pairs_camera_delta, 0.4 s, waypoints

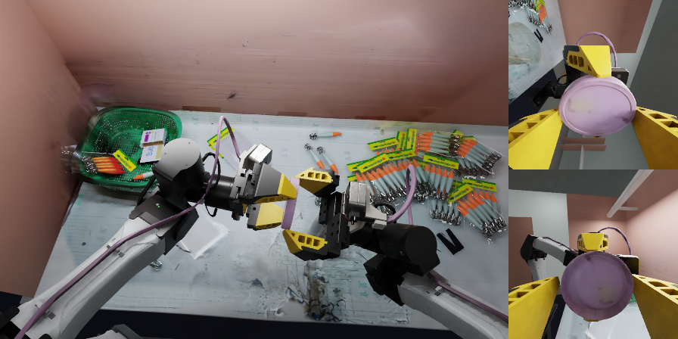R 68 60 494, -91 -36 -21, 22 -84 49, 94. L 53 60 497, 97 20 -11, 1 -52 -85, 87. Camera 804, 0 -50 -86

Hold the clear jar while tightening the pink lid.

R: position x=+39 y=+16 z=+11 rotation rx=-1.0 ry=+3.3 rz=+3.7 grip=+1 | L: position x=+0 y=-1 z=-1 rotation rx=+0.2 ry=+0.0 rz=-0.3 grip=-16
